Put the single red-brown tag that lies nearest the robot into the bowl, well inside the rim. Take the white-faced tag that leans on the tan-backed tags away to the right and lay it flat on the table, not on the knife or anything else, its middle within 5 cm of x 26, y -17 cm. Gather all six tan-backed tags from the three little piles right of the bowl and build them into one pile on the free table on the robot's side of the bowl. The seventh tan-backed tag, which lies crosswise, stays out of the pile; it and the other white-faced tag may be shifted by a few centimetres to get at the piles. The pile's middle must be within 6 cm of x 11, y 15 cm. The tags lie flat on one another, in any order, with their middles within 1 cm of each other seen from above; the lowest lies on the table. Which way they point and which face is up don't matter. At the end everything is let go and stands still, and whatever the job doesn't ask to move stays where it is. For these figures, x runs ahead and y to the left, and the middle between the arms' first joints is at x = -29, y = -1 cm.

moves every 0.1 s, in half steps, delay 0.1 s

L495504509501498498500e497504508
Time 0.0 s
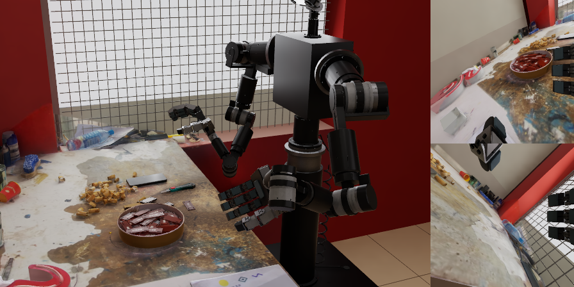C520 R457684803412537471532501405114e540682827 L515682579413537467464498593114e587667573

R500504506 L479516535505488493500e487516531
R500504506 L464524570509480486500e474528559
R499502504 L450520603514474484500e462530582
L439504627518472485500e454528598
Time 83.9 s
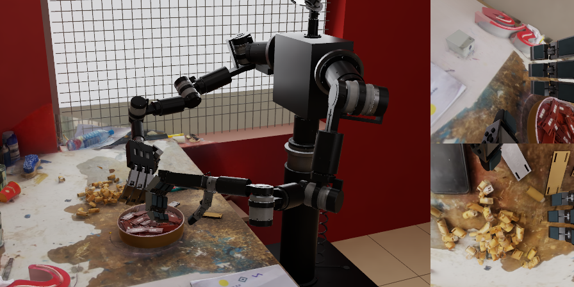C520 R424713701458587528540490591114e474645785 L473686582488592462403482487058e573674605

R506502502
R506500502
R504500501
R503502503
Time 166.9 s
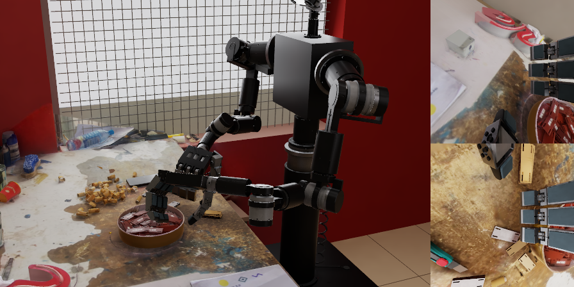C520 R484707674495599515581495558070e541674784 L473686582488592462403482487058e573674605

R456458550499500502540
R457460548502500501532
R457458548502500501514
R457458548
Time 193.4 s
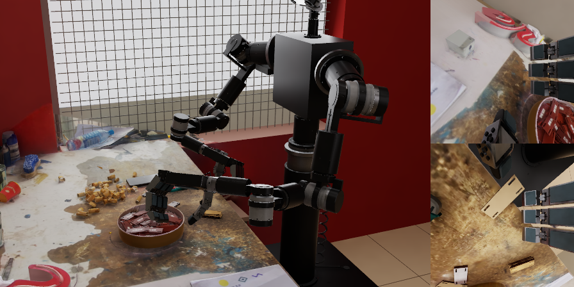C520 R507722714465591477463510593024e505675801 L473686582488592462403482487058e573674605

hold
hold
hold
hold
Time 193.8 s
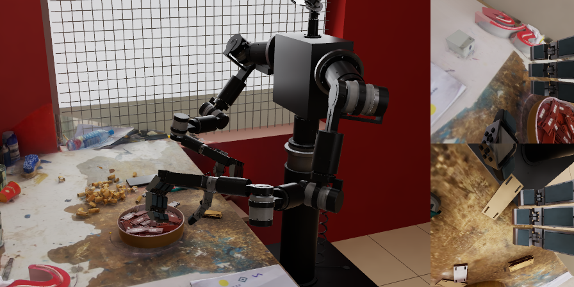C520 R507721713465591476463510592024e505674800 L473686582488592462403482487058e573674605

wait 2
R500480500
R499460502
R479452492
R459450485
R470468489
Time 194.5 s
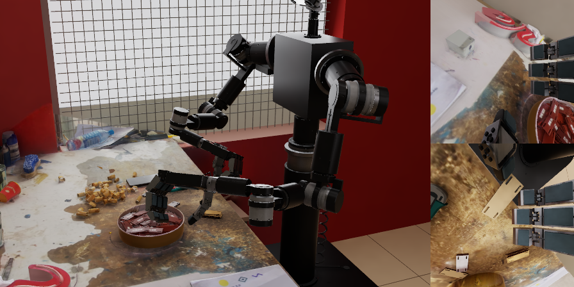C520 R503712712465591477463510592024e503673799 L473686582488592462403482487058e573674605

R491490497
hold
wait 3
R501500492e503500497
R502502471498508499500e508500490
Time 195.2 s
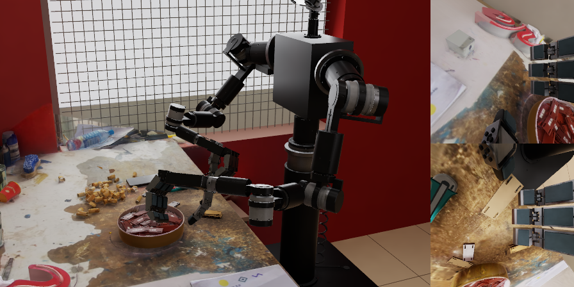C520 R502711711465591477463510593024e501672797 L473686582488592462403482487058e573674605

R505502444499518497500e518502481
R505500423500526494500e524500470
R504500406500530494500e529498462
R505500393500534494500e535498455
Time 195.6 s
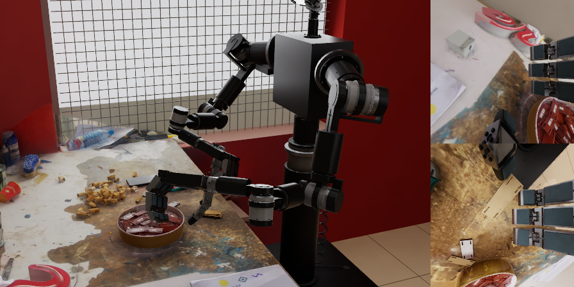C520 R502711696464592482480511597024e506672792 L473686582488592462403482487058e573674605

R505500387498538493500e540496453
R504498389498538493500e544494454
R504496395498538493500e544492454
R503494403498536493500e544490456
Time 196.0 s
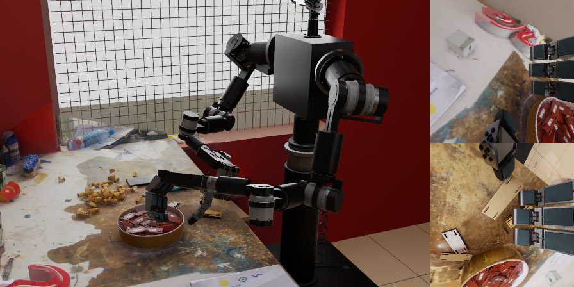C520 R502710672465593491509513599024e514671782 L473686582488592462403482487058e573674605

R502494413499534496500e542488460
R503492427499530497500e540490466
R502490441497524497500e534490472
R502492458499518497500e525492479
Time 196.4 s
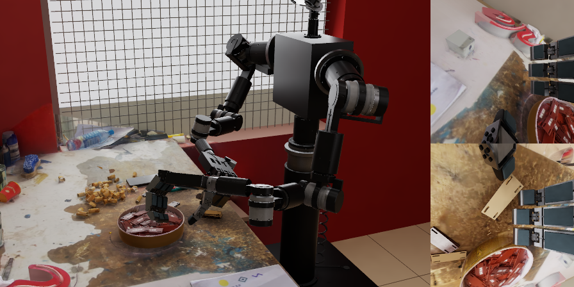C520 R503709657467594498531513594024e521669775 L473686582488592462403482487058e573674605

R500494477498510499500e515496488
R501498492e506498496
hold
hold
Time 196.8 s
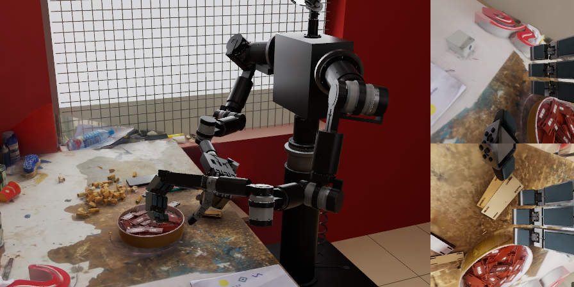C520 R503708654467594498535514593024e524668773 L473686582488592462403482487058e573674605

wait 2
R501512503e504500501
R504534508e508502503
R505538508e508502503
R505520504e504502501
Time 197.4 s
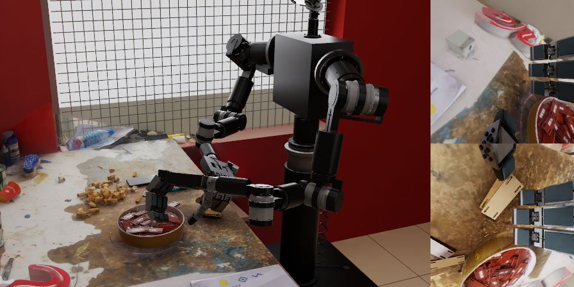C520 R503714655467594499535513593024e525668774 L473686582488592462403482487058e573674605

R502504501
hold
hold
hold
R500500500500500500520
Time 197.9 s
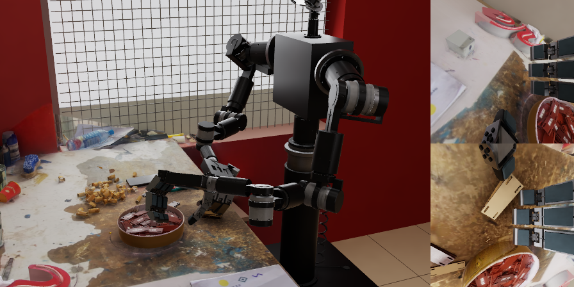C520 R503714655467594499535513593024e525668774 L473686582488592462403482487058e573674605

R500500500500500500520
R500500500500500500505
hold
hold
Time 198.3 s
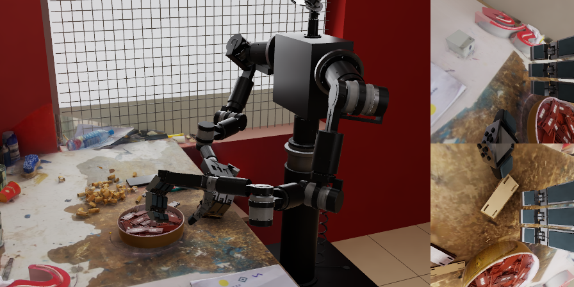C520 R503714655467594499535513593043e525668774 L473686582488592462403482487058e573674605

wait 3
R499496502
R499494504
R499456502
R500420500
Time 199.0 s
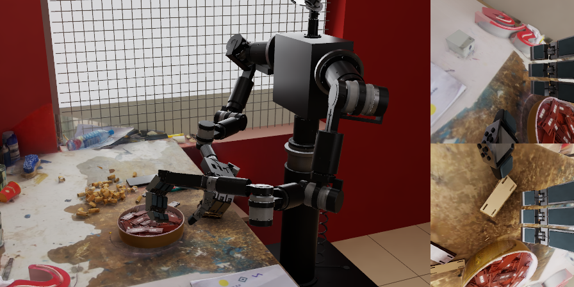C520 R504711656468595499535512593043e525668774 L473686582488592462403482487058e573674605

R496448501
R497488501
hold
hold
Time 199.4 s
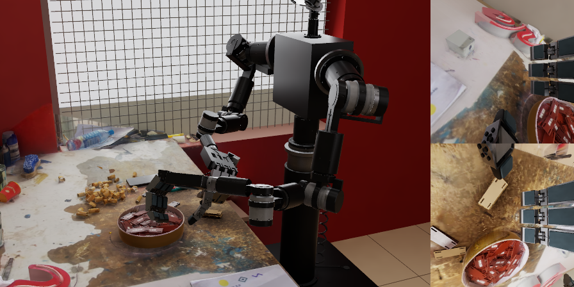C520 R503703655467595498535514592043e526668774 L473686582488592462403482487058e573674605

hold
R493484519500500500540
R486470538500500500540
R482466544502500501522
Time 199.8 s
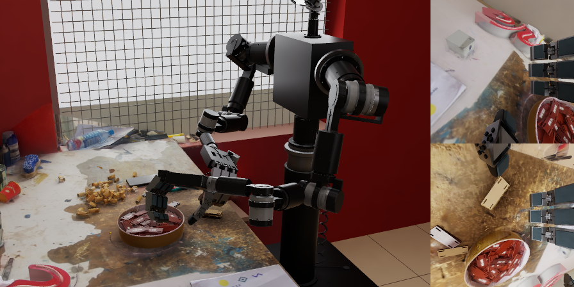C520 R502699659468595498535514593083e526669776 L473686582488592462403482487058e573674605

R482468544502500501508
R489482526
R497498508
hold
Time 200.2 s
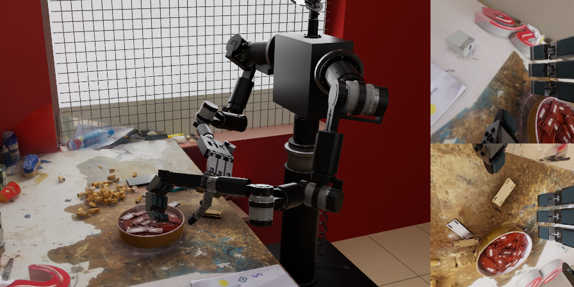C520 R500695665468595498535514593091e525672780 L473686582488592462403482487058e573674605

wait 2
R491500512498502499500e498506512
R467500545497506497500e488518540
R443498588498510495500e475530576
R432494624496510494500e467534609
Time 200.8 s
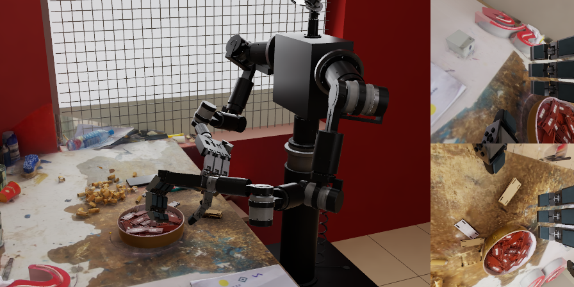C520 R494695674470595498539514591091e523675789 L473686582488592462403482487058e573674605

R440486648496506499500e464530634
R461478660e466520645
R486476655503496503500e470506647
R510478638506492506500e474494631
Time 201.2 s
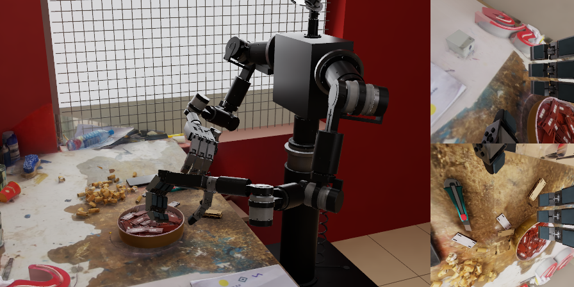C520 R485690706470595497541515590091e516679814 L473686582488592462403482487058e573674605

R521480607506490506500e481488604
R519490564505492504500e488490564
R508498524e495494526
R501500504
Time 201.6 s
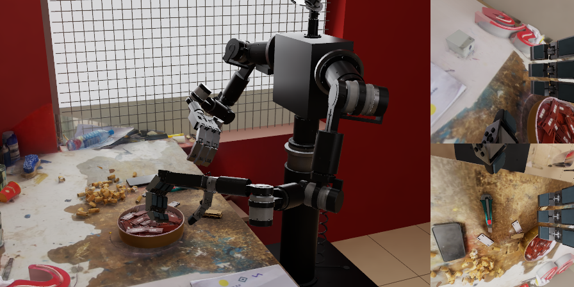C520 R489688721467594499535513593091e513678830 L473686582488592462403482487058e573674605

hold
hold
hold
hold
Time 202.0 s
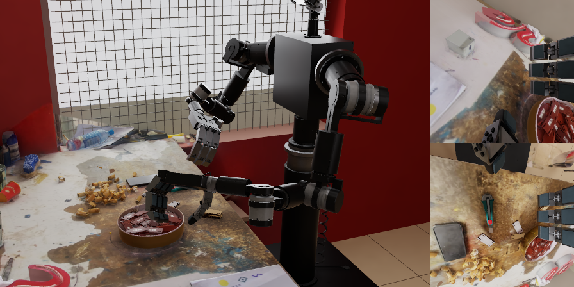C520 R489688721467594499535513593091e513678830 L473686582488592462403482487058e573674605

hold
hold
hold
hold
